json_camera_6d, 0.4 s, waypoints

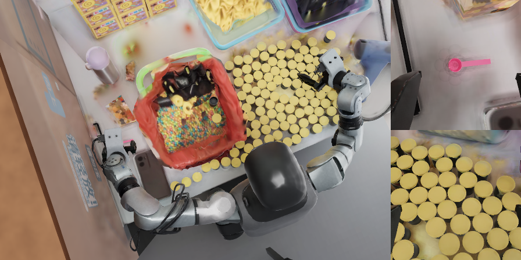R 348 -194 1193, -56 -45 69, 74 -65 17, 82. L -236 45 1259, -7 -39 92, 99 -14 1, 69. Camera 1325, 0 -14 -99
{"right": {"position": [0.348, -0.194, 1.193], "rotation": [-0.373, -0.606, -0.703, 0.737, -0.653, 0.171], "gripper": 0.082}, "left": {"position": [-0.236, 0.045, 1.259], "rotation": [-0.120, -0.910, -0.396, 0.991, -0.136, 0.013], "gripper": 0.069}}

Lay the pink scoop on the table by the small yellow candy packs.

{"right": {"position": [0.348, -0.194, 1.193], "rotation": [-0.373, -0.605, -0.703, 0.737, -0.653, 0.171], "gripper": 0.082}, "left": {"position": [-0.234, 0.042, 1.257], "rotation": [-0.105, -0.911, -0.399, 0.993, -0.118, 0.008], "gripper": 0.069}}
